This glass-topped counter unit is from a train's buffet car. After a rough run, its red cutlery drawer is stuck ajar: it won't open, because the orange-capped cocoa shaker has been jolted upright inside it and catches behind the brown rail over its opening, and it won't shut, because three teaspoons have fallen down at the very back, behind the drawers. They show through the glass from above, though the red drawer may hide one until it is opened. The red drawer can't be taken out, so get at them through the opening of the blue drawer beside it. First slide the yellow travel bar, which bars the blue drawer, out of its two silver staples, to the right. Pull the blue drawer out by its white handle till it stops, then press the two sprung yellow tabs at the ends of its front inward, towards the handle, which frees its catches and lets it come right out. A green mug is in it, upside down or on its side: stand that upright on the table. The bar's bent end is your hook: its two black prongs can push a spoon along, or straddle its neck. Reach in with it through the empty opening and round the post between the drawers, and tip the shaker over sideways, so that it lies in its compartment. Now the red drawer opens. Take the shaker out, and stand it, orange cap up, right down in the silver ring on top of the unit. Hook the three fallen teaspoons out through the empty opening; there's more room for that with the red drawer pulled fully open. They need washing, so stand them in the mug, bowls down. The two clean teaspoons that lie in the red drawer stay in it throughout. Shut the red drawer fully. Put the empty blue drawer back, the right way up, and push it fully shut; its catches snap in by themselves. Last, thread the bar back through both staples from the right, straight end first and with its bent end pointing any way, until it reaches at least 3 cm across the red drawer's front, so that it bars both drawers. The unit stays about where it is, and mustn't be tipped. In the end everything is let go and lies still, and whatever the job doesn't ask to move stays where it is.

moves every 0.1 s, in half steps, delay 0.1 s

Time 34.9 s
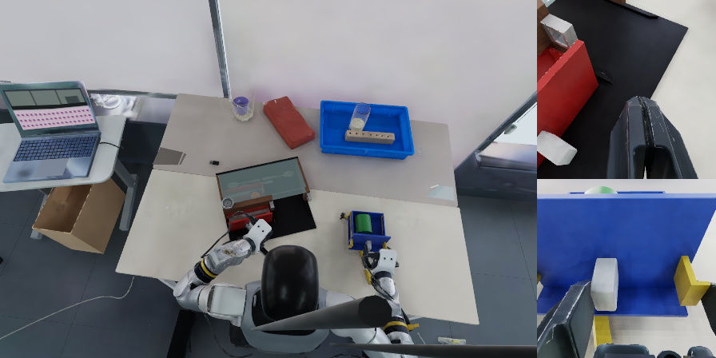C560 R595757332514538592599499486067e582720252 L508755346560558556569499427000e446736295

R585494481510536499490
R573496486510530499490
R561498488508524500490
R552500491508520502490
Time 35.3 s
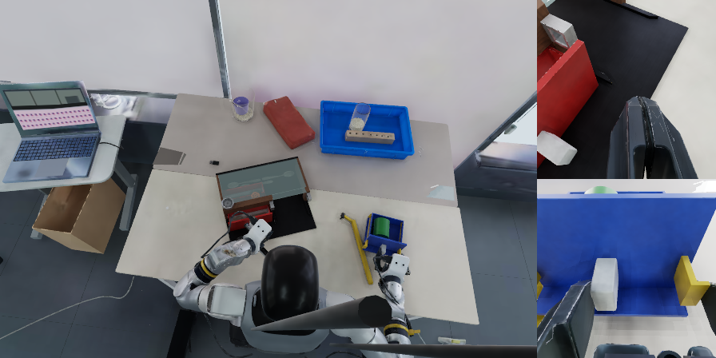C560 R605760330528537589596499471067e581722251 L508755346560558556569499427000e446736295

R544496491508518502490
R538494494508516502490
R528490496508512500490
R520492499510508499490
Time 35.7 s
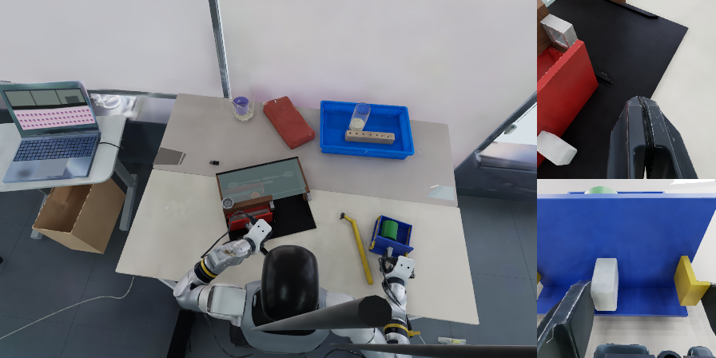C560 R610762328534538586593499463067e580724252 L508755346560558556569499427000e446736295

R514496501510506499490
R512500503508504500490
R510504501506502500490
R508502502506502500490
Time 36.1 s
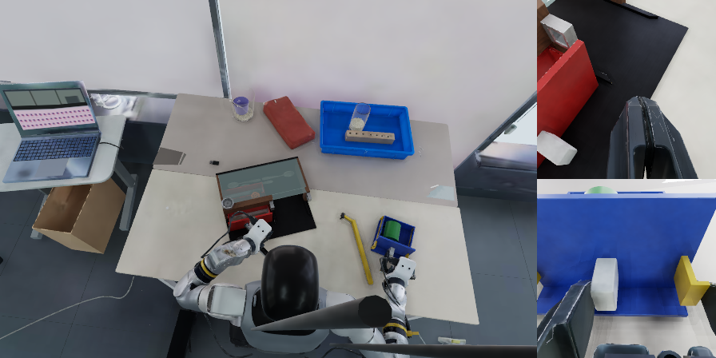C560 R612763328537536586592500461067e580725253 L508755346560558556569499427000e446736295

R508500500
R508498498
R508498496
R506498496
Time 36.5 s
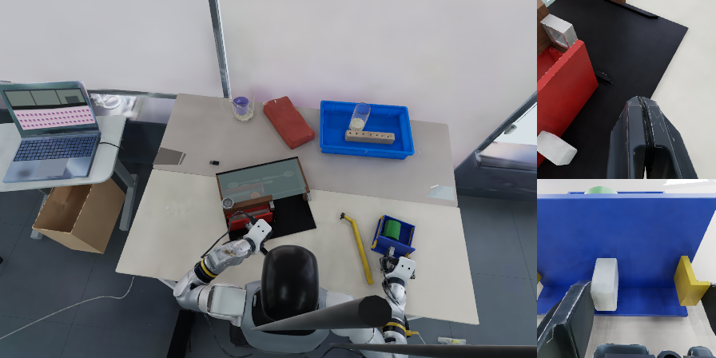C560 R612764329536535586592500461067e579726253 L508755346560558556569499427000e446736295

R506498496
R506498498
R506496498
R506498498
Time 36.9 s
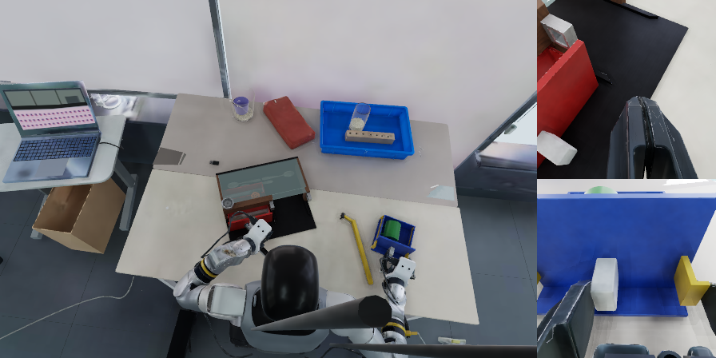C560 R612764329536534586592501461067e579727253 L508755346560558556569499427000e446736295

R504496500
R504496500
R502496500
hold
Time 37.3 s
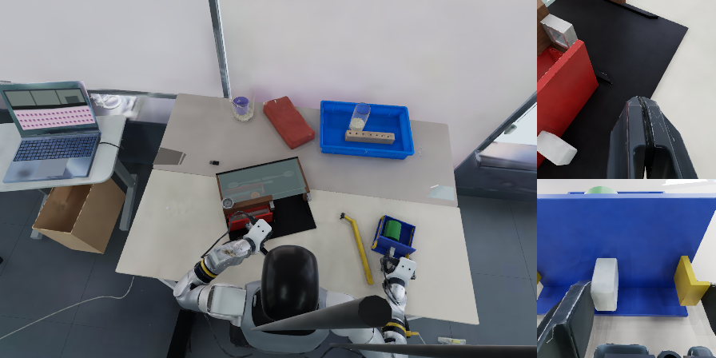C560 R612764328537535586592501461067e579727253 L508755346560558556569499427000e446736295

hold
hold
hold
R500498502502500500514
R500498502502500500514
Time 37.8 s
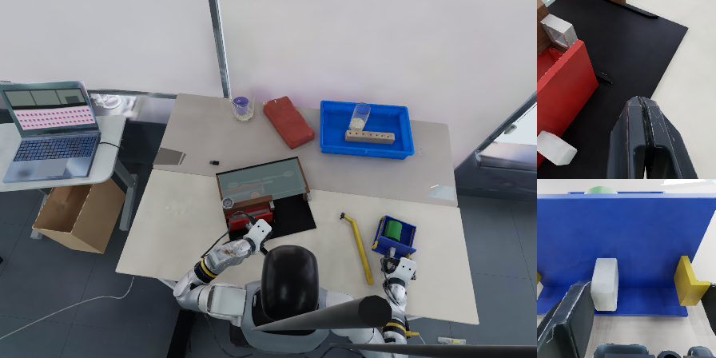C560 R613764328537534586592500460068e579725253 L508755346560558556569499427000e446736295

R493478486494486504512
R486464467485474513500
R490452475483462513500
R500446496491460513500
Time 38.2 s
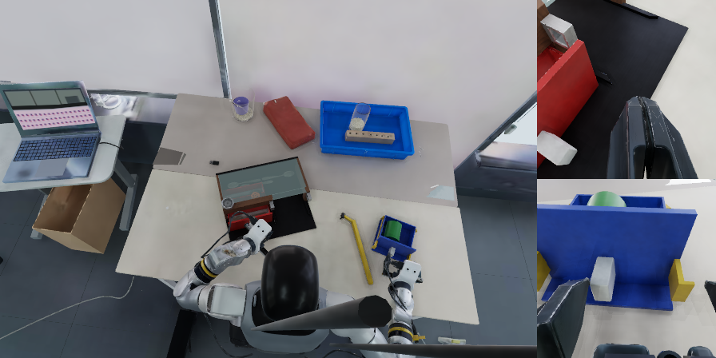C560 R612758324525541588596502472080e582719251 L508755346560558556569499427000e446736295

R510452503492458508500
R520458495490460507500
R524460497486460507500
R526460500484462507500
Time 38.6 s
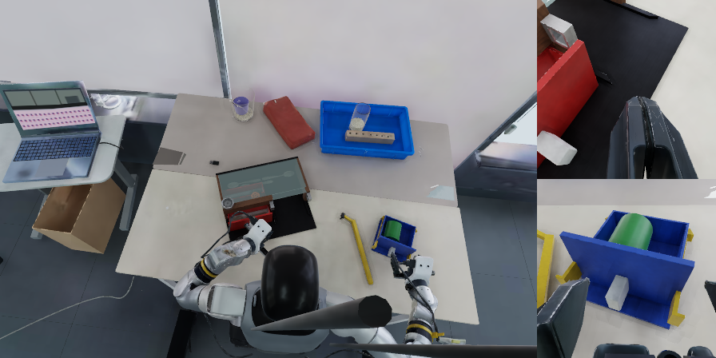C560 R612750325501545590600505497080e586710254 L508755346560558556569499427000e446736295

R525472521475476510500
R524482535465486510500
R521498545457500513500
R521508545453508515500
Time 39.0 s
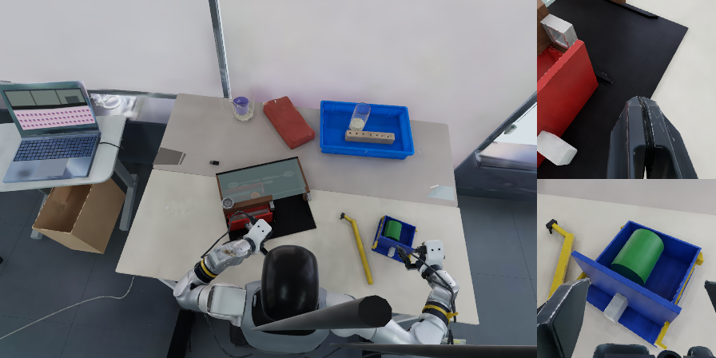C560 R615743332483556581599509514080e591704265 L508755346560558556569499427000e446736295

R518524535453522515500
R517538521453534515500
R510550505455542513500
R508550502459544510500
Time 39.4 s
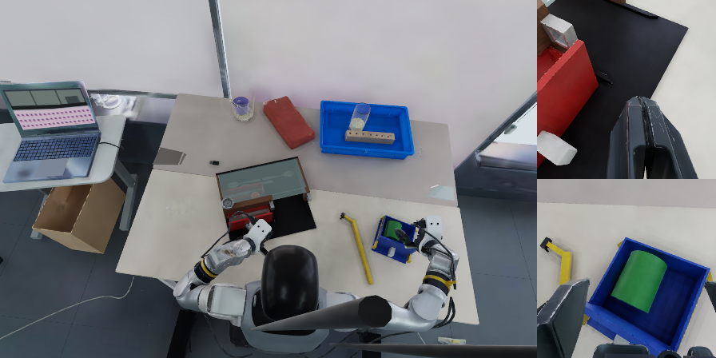C560 R615743344484569570598519503080e593702279 L508755346560558556569499427000e446736295

R507540490470530506500
R504532496478528507500
R504524500482528505500
R498518508484528507500
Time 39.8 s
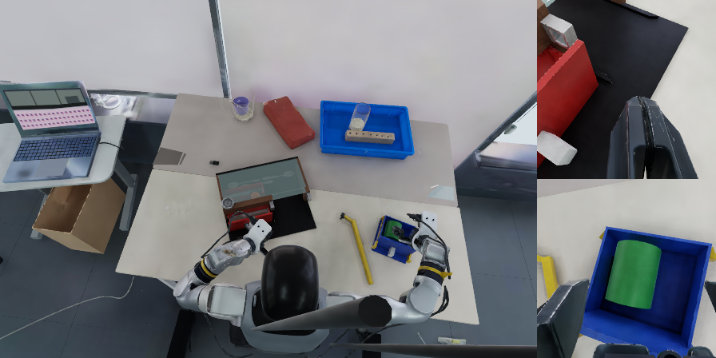C560 R614749346494579561596522481080e593704284 L508755346560558556569499427000e446736295

R502514500486520505500
R504510500490516505500
R504512500490518507500
R500512506490520509500
